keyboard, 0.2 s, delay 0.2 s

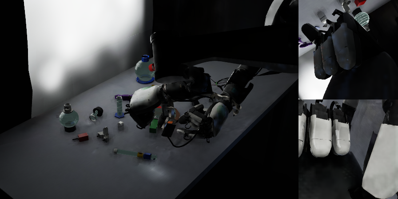R 105 698 1016, -63 76 16, 18 -5 98, 32, tips 43 102 69, 46 45 74, 27 74 5, 40 74 -9, 51 73 -27. L 9 672 1000, 10 68 73, -99 3 11, 34, tips 35 -103 70, 35 -43 71, 12 -75 5, 24 -76 -10, 38 -77 -26. Camera 737, 0 51 86, 100 0 0

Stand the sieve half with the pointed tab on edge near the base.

R> z6 L> a17 r5 s11 k6 e5 j2 x2
